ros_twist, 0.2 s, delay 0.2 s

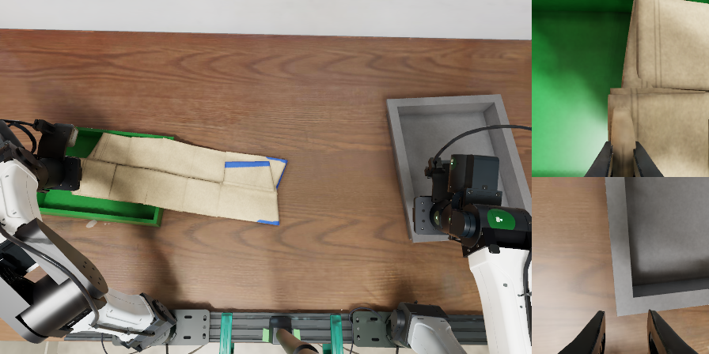R 222 -284 168, 31 -14 -94, -2 -99 14, 26. L 320 454 99, 39 -4 -92, -8 -100 1, 12. Camera 43 51 885, 32 -2 -95, 1 -100 2

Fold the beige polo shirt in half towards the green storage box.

right_twist: {linear: {x: -0.022, y: -0.073, z: 0.014}, angular: {x: 0.10, y: -0.06, z: -0.43}}
right_gripper: {position: 0.026}
left_twist: {linear: {x: 0.016, y: 0.124, z: -0.055}, angular: {x: 0.23, y: -0.03, z: 0.00}}
left_gripper: {position: 0.000}
